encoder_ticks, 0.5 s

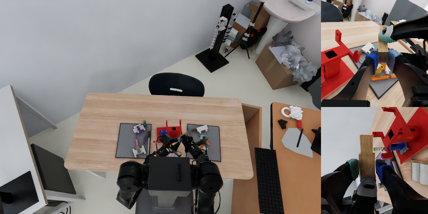R joints -26 4 8 121 77 -13 -39, 249 -87 211, 78 50 -38, -26 -29 -92, 22. L joints 15 -11 29 105 -21 -15 4, 234 -60 206, 64 -76 -13, -67 -63 39, 12. Camera -111 17 1246, 47 2 -88, 2 -100 -2
1753,2093,2136,3423,2923,1903,1603,22,2224,1927,2383,3241,1809,1873,2092,12

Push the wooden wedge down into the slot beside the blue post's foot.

1753,2095,2135,3423,2926,1900,1604,33,2215,1917,2392,3240,1805,1884,2090,0
